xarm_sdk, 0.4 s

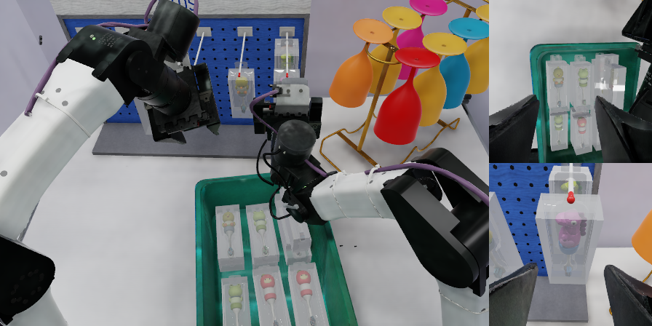R 478 -53 225, 99 -5 16, -5 -100 2, 66. L 351 108 282, 55 -15 -82, 11 -96 25, 59. Camera -122 -4 751, 65 5 -76, 2 -100 -4
right.set_servo_cartesian([477.9, -53.1, 224.6, 7.1, -81.0, 170.1])
right.set_gripper_position(619)
left.set_servo_cartesian([350.6, 107.6, 282.1, 162.9, -31.1, 15.6])
left.set_gripper_position(553)

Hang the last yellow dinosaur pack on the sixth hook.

right.set_servo_cartesian([410.4, -69.9, 237.4, 5.3, -83.0, 172.2])
right.set_gripper_position(618)
left.set_gripper_position(551)
